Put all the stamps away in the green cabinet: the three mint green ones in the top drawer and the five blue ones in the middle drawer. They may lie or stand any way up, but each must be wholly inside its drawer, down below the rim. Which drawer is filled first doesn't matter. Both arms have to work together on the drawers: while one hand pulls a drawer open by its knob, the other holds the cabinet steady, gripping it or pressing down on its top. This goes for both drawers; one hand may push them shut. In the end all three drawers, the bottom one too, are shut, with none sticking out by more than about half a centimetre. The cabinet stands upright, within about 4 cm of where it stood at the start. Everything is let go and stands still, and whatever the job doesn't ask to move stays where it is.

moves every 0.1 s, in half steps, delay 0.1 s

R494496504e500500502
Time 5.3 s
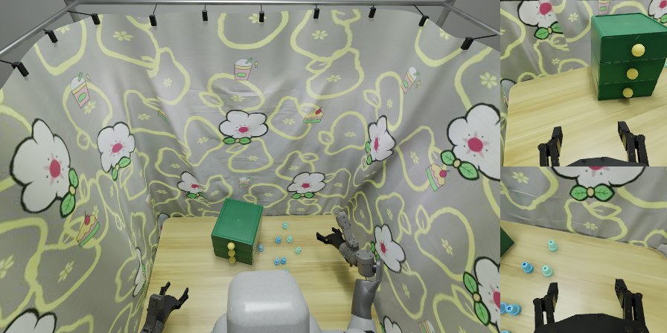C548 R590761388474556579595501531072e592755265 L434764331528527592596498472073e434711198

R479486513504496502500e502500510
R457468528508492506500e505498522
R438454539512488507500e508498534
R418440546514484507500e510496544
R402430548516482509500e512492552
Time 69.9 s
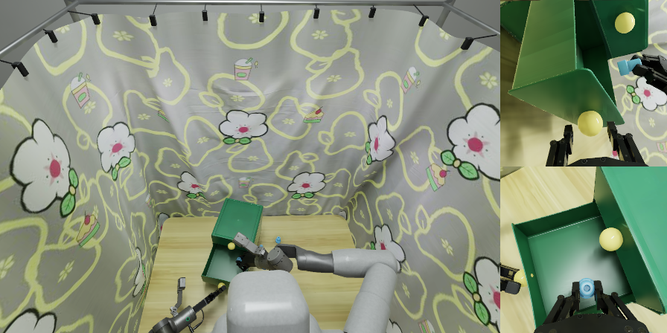C548 R487767357442575533549500587018e605704326 L476785335574521564533406492045e418734222

R436512501500494500490
R434516501500494500490
R436520505500496500490e443526517
R440526505500494500490e444528512
R442530507
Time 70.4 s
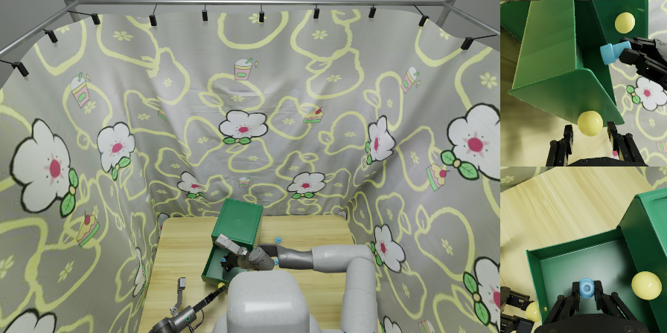C548 R473771357441575530544499590018e593708331 L476785335574521564533406492045e418734222

R466518506
R478524505498498500490
R478532511498496502490
R478534511
R488520507
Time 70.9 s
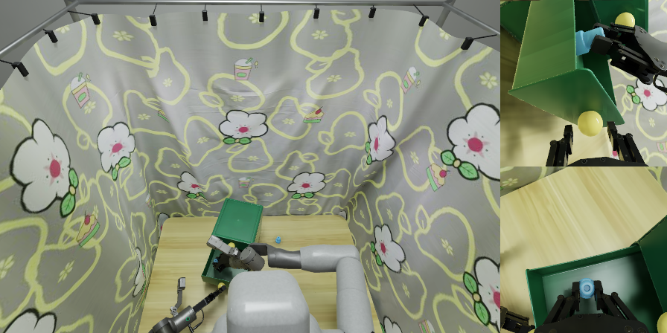C548 R466778360439574528542500591018e585711332 L476785335574521564533406492045e418734222

R496518500
R498520500
R498522500
R496516500500498500490
R498514500
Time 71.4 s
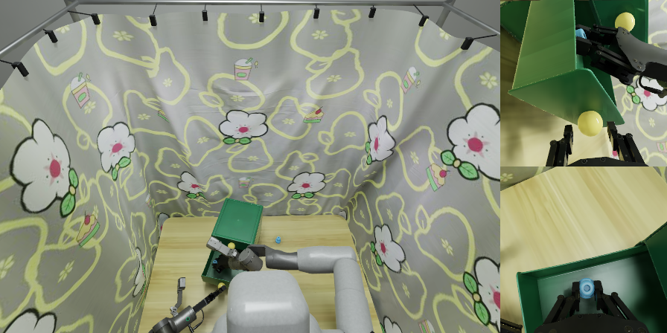C548 R465783360439575528542500591018e583713332 L476785335574521564533406492045e418734222

R498514500
R498516500
R498512498
R498506500500500500514
R498504500500500500513
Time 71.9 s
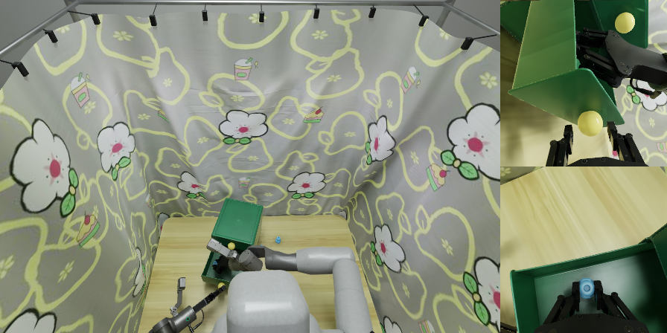C548 R465785360439575528541500591019e583714332 L476785335574521564533406492045e418734222

R498502500500500500510
hold
hold
hold
R498474500
R500448498
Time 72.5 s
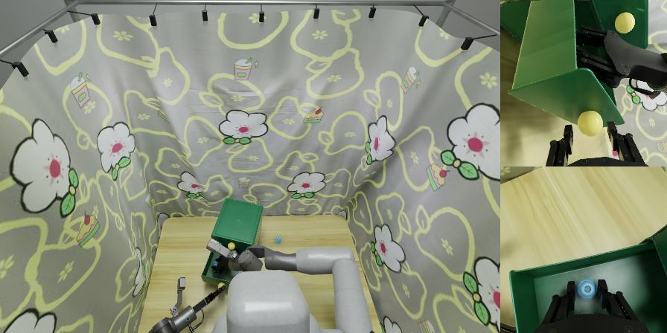C548 R465783359440575527541500591029e585712332 L476785335574521564533406492045e418734222

R516440491
R535450480
R551464478500500500509
R557472481500498500509
R566480489500498500505
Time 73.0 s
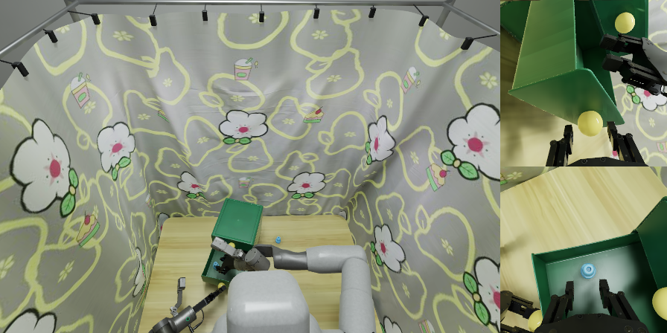C548 R474774355439575527541500591037e594708330 L476785335574521564533406492045e418734222

R568484493
R570490497
R568490497
R568492501
R568494503
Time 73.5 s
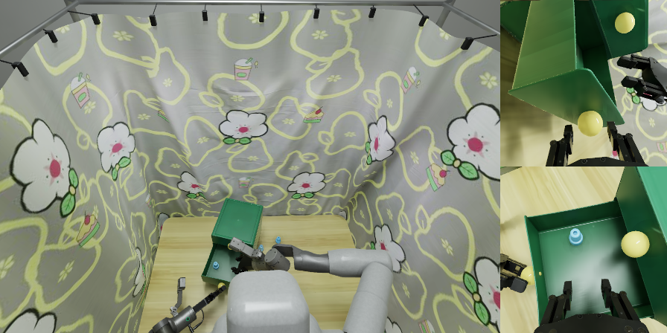C548 R494771354439575526540500592037e611703322 L476785335574521564533406492045e418734222

R568500507
R569502511
R569508515
R567514517
R565520519
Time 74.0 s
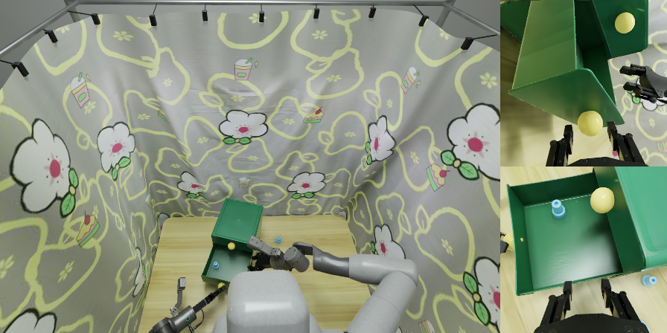C548 R509772356439575526540500592037e622698314 L476785335574521564533406492045e418734222

R563524525500500500500
R561528529
R561530531
R559532529
R557532529
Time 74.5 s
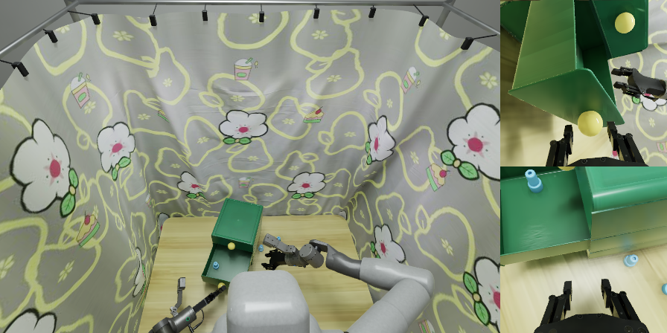C548 R524779363438574526539500592037e628697308 L476785335574521564533406492045e418734222

R557536527
R557536529
R555538530
R553540530
R533526517
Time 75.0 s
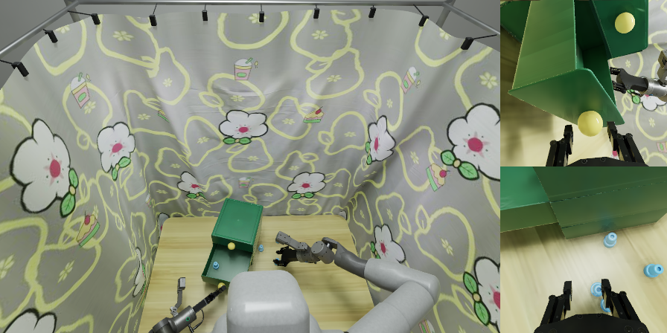C548 R537788370438574526539500592037e629697305 L476785335574521564533406492045e418734222

R527524513500500500500
R525526515
R531530515
R516518507
R508518504
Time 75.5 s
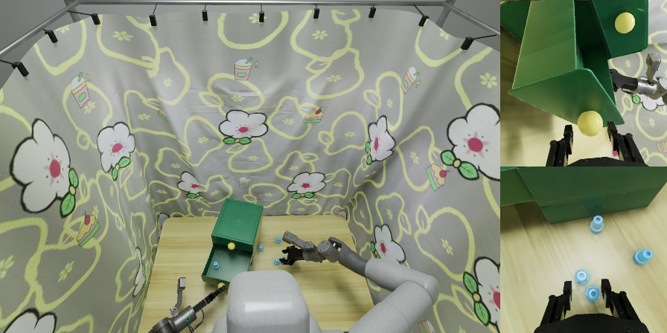C548 R544794373438574526539500592037e628699306 L476785335574521564533406492045e418734222

R506520504
R506520502
R506516502
R504514502
R504514502
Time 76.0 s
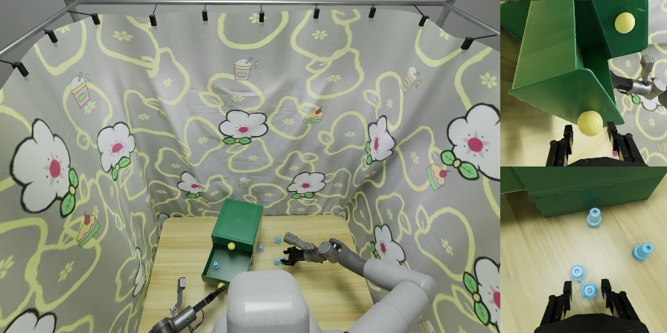C548 R545798374438574526539500592037e627700307 L476785335574521564533406492045e418734222

R504514502
R504514502
R502508502
hold
hold
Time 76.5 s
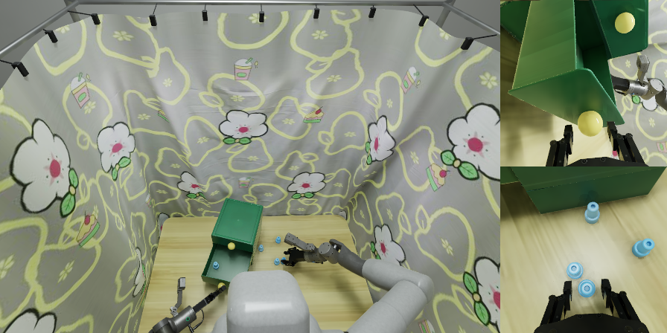C548 R546800374438574526539500592037e626702308 L476785335574521564533406492045e418734222

hold
R500516500
R500534500
R502538498
R502532498
R502518500500498498462
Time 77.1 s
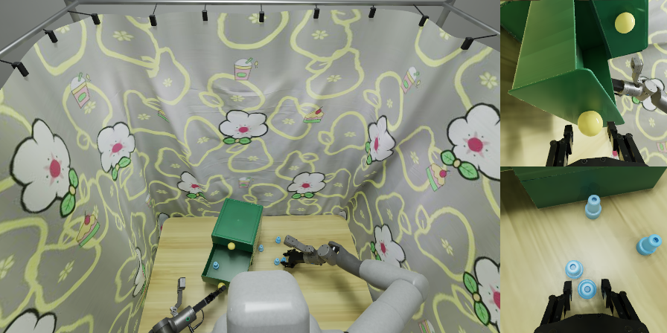C548 R546807374438574526539500592031e625704309 L476785335574521564533406492045e418734222

R502506498500498498462
R500500500500500500476
R500498502500500500483
R500498502500500500483
R500500502500500500483
R498468502
R496436500
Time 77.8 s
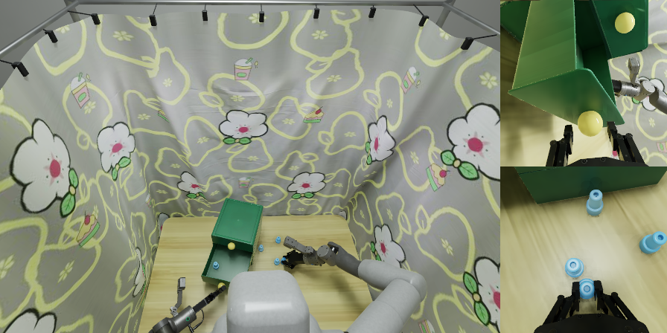C548 R546804373439575525538501593018e625702308 L476785335574521564533406492045e418734222

R484406503
R474392499
R480430501
R494474504
hold
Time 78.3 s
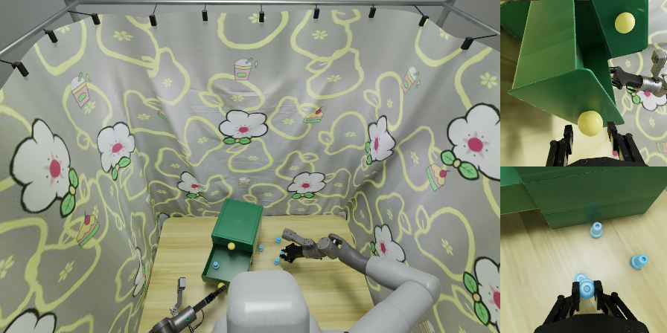C548 R542789373438574525538500593018e629696306 L476785335574521564533406492045e418734222

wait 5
R479484489500502500490
R459466480
R433446469500504500490
R422436465500506498490
R416434460500502498490
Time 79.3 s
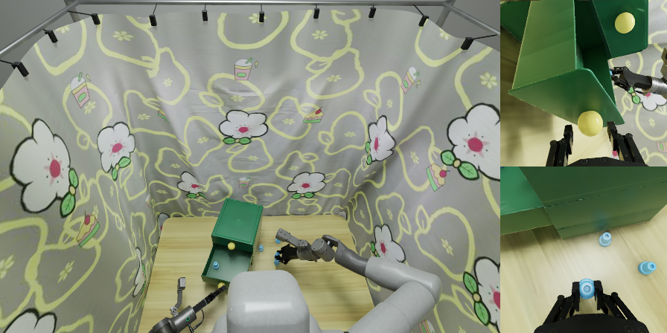C548 R530779366442576527543501590018e628695307 L476785335574521564533406492045e418734222

R416436464500502500490
R429446469500502500490
R439454475502502498490
R441464481502504498490
R437470481
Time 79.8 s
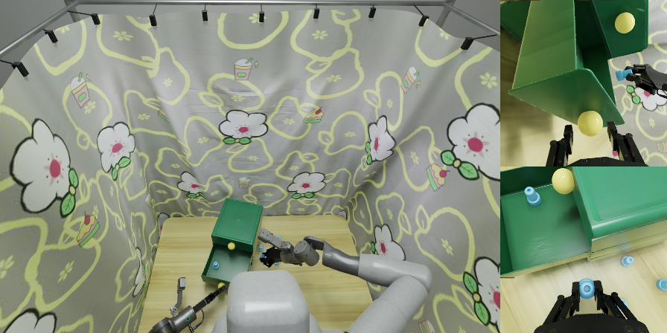C548 R515768360444578530547500588018e624695313 L476785335574521564533406492045e418734222

R435484483500502500490
R435494485498504498490
R431500485498504498490
R432500493
R432508495500502498490
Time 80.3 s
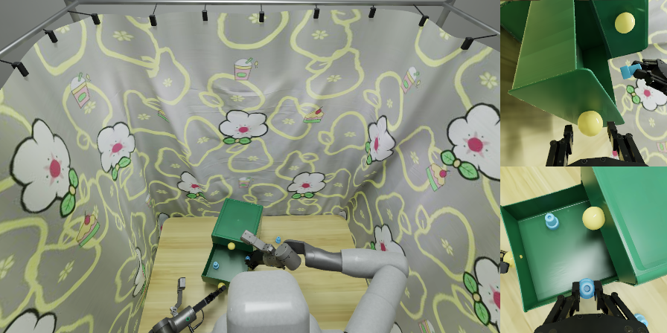C548 R498766357446579531550500587018e612700323 L476785335574521564533406492045e418734222

R434512499498506498490
R434518495
R436520499500504498490
R440526499498506498490
R438530499
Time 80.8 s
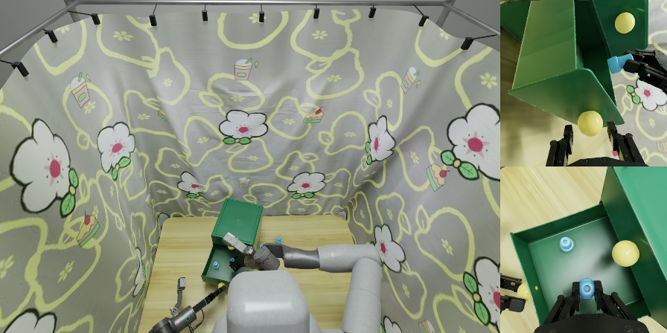C548 R482771357450580532554500584018e597705330 L476785335574521564533406492045e418734222

R466520500
R478524499500502498490
R476532503500504498490
R474534497e468530499
R486520501e482522497
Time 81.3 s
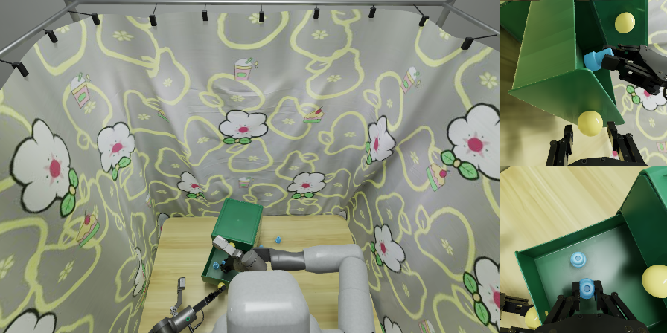C548 R475778357451581533555500583018e588710332 L476785335574521564533406492045e418734222

R494518500498502500490
R496518502
R498520500
R498518498
R498516500
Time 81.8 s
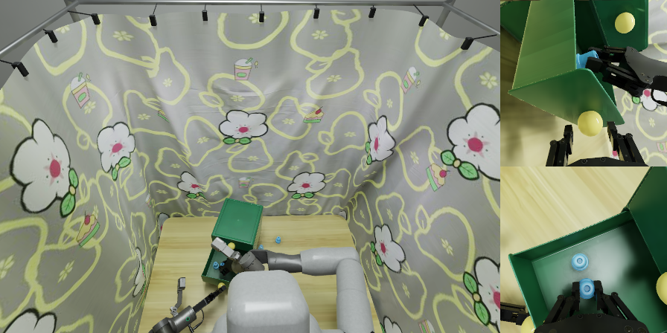C548 R474782357451581533556500583018e586713331 L476785335574521564533406492045e418734222

R498516498
R498516500500502500490
R498512500
R498506500500502500514
R498504500500500500513
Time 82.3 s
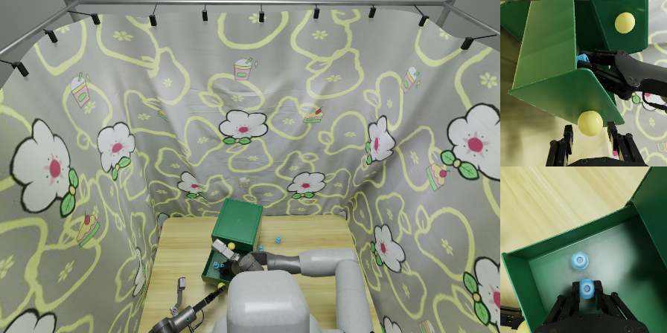C548 R474785357452581533556500583019e585714331 L476785335574521564533406492045e418734222

R498502500500500500510
hold
hold
hold
R498476500
R498450500
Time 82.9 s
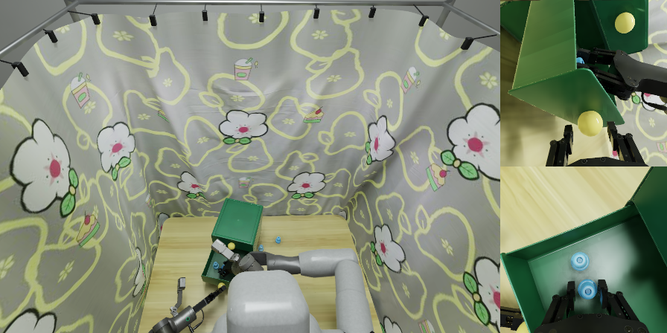C548 R474784356452582532557500582029e587714331 L476785335574521564533406492045e418734222

R518440501502498502500
R540448500504498504500
R556464500502500502509
R560474495502498502509
R564480499502498502505
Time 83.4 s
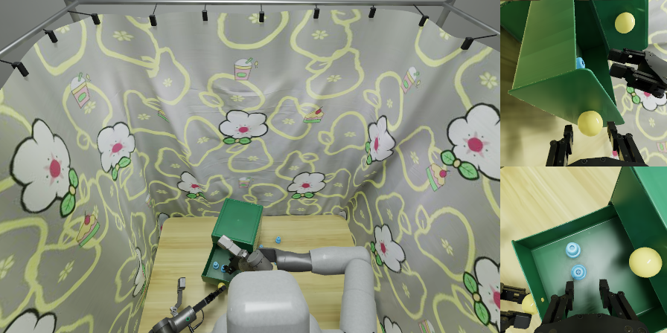C548 R484773356450580533555500583037e597708329 L476785335574521564533406492045e418734222

R566484499
R568490501502500502500
R568494501
R568502503502498502500
R566504507
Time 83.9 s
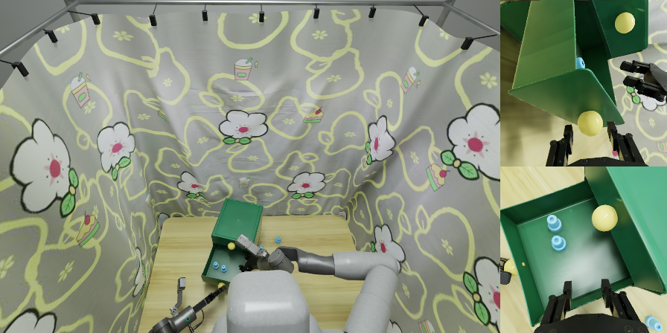C548 R502771356448578533554500584037e614703320 L476785335574521564533406492045e418734222

R567514513500500502500
R563518519
R561528523502500502500
R559530525
R557536525
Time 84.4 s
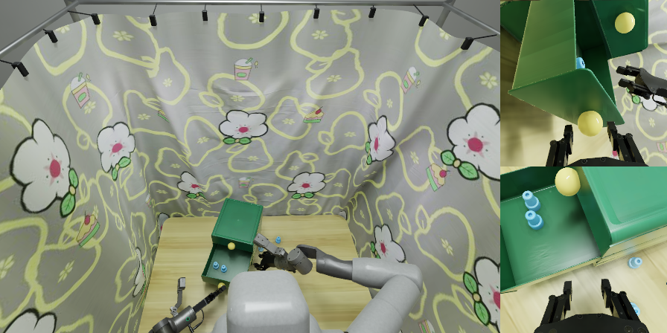C548 R517777361445577534552500585037e624700311 L476785335574521564533406492045e418734222

R553538528500500502500
R551540530
R553544530
R549544528502500502500
R547546528
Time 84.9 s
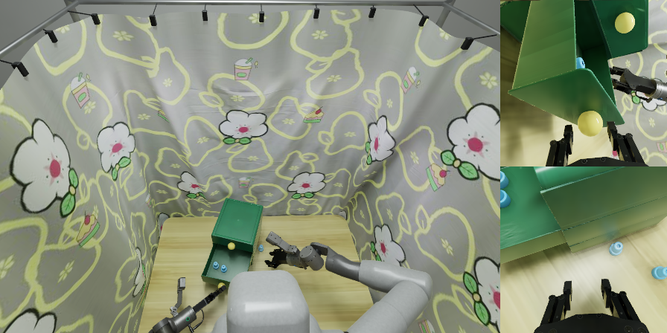C548 R528785368443575534551500586037e627700307 L476785335574521564533406492045e418734222

R531530515
R525526513
R523530513
R527534515
R512520507
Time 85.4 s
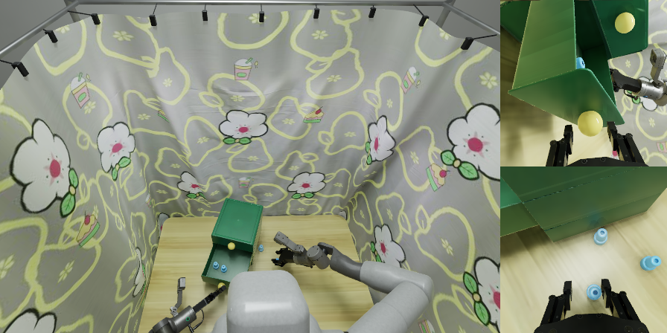C548 R536794372444575534552500586037e627701306 L476785335574521564533406492045e418734222

R508518504500500502500
R504520502
R508522502
R504516502
R504516502
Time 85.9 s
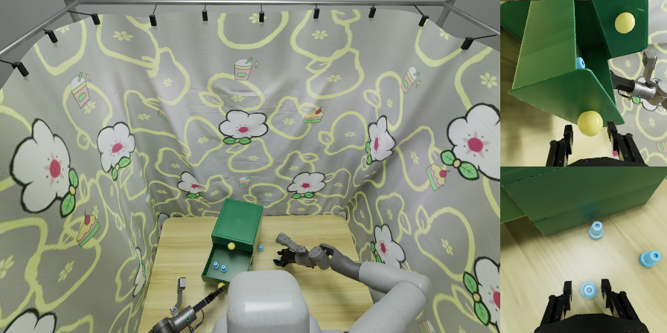C548 R537797373443575534552500586037e626703307 L476785335574521564533406492045e418734222

R502516500
R502514500
R502514500
R502508500
R500504498
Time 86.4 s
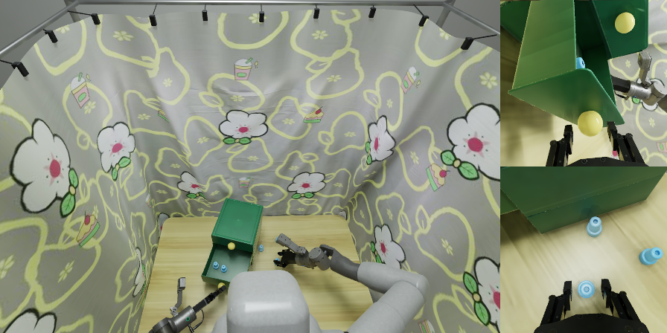C548 R538800373443575534552500586037e626704308 L476785335574521564533406492045e418734222

hold
hold
R500518500502498500500
R502534500
R504538496
R502532496
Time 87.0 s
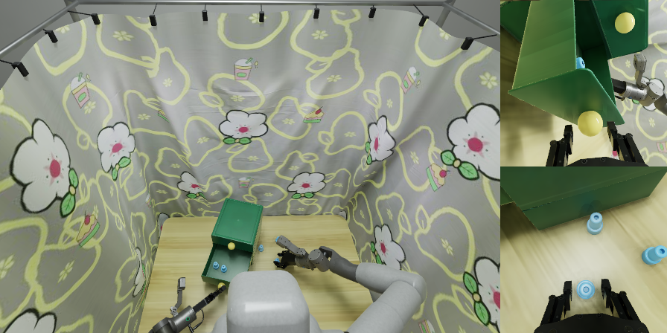C548 R538806373443574535551499586037e624706309 L476785335574521564533406492045e418734222

R500518498498500500462
R500506498498500500462
R500500500500500500476
R500500500500500500483
R500500500500500500483
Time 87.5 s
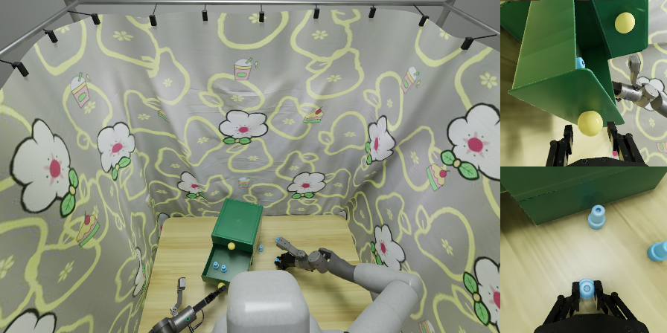C548 R538807373443574534551500586018e624706309 L476785335574521564533406492045e418734222

R500500500500500500483
R498468500
R496438500
R484406503
R474392499
R480428501
R494474504
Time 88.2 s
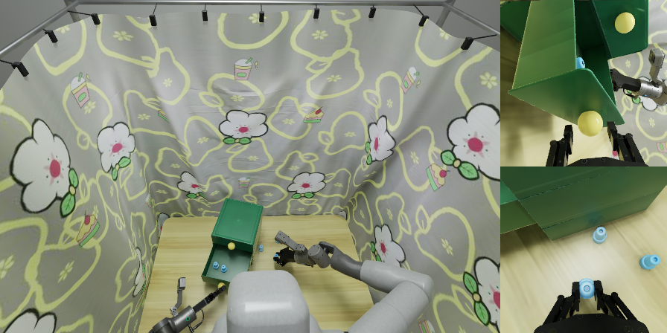C548 R534789372442574534551500586018e628700306 L476785335574521564533406492045e418734222

hold
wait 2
R481478487
R461458474500504500490
R434432465502506502490
R426424457502506502490
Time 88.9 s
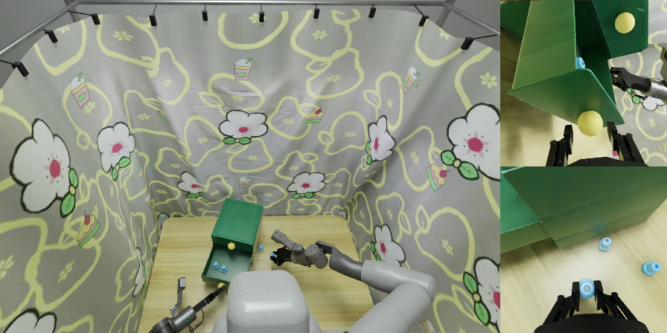C548 R528782368445575536555500584018e627699307 L476785335574521564533406492045e418734222

R422426457502506502490
R426436463500506502490
R431450469500504502490
R435458477502504502490
R431472485502506502490
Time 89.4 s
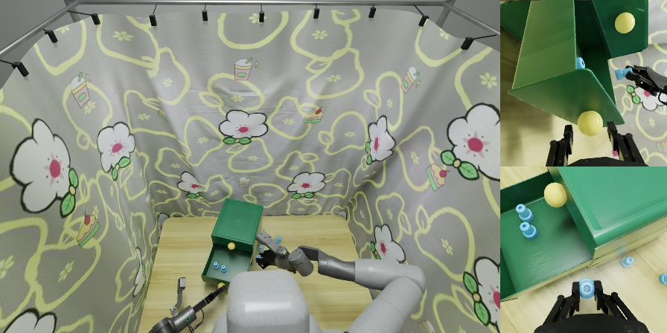C548 R511768360447575541561500579018e621701313 L476785335574521564533406492045e418734222

R427484489500506500490
R426502497500506500490
R428512507500506502490
R436528509498506502490
R443536513500508500490
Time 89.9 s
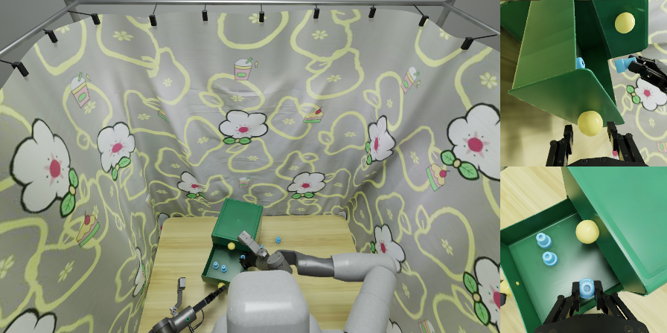C548 R492770361450574545567500575018e607708324 L476785335574521564533406492045e418734222

R468526505
R476530503
R478536511500504502490
R478538505
R488522501
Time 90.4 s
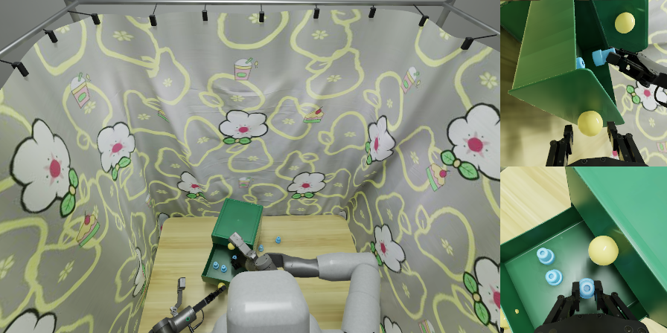C548 R486778363451574546569500573018e599713326 L476785335574521564533406492045e418734222

R494518500
R496522500500502500490
R498524498
R498518498
R498514500
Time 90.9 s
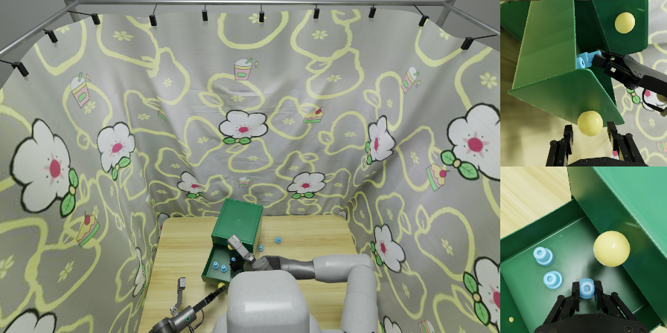C548 R486782363452574547569500572018e597716326 L476785335574521564533406492045e418734222

R498514500
R498514500
R498514500
R498510498500502500514e498512494
R500504498500502500513e500512494
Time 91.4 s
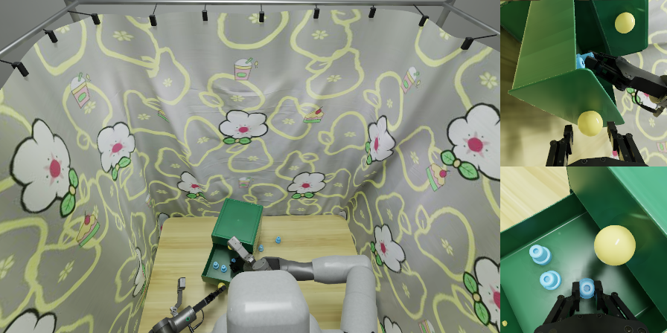C548 R486785363452574547570499572019e596717326 L476785335574521564533406492045e418734222

R498500498498500500510
hold
hold
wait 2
R500474500
R500450500
